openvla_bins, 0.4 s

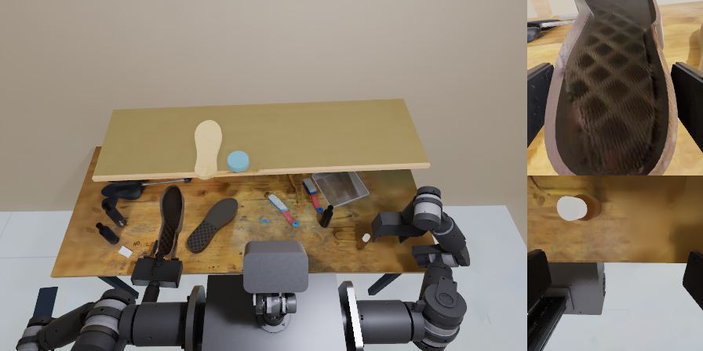R 427 217 1080, -3 55 83, 100 2 2, 86. L -370 265 1196, 2 -68 74, 100 8 4, 66. Camera 1190, 0 -55 -83

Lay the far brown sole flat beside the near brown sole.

128 128 128 128 128 128 255 125 141 138 127 123 122 74
